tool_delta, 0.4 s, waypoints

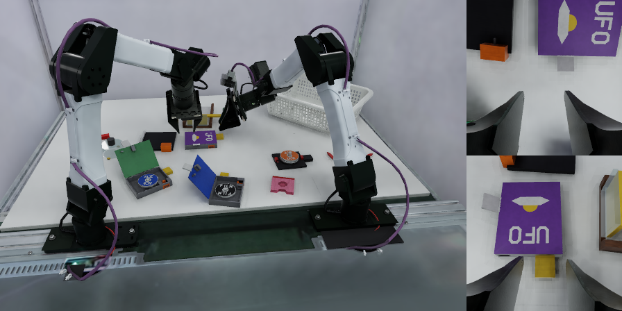R -38 547 1000, -92 38 -5, -6 1 100, 45. L -142 510 903, -9 84 53, 98 -1 18, 45. Camera 607, 0 56 83, 100 0 0

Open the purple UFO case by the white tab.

R497502500505516496501 L503526524497514505501
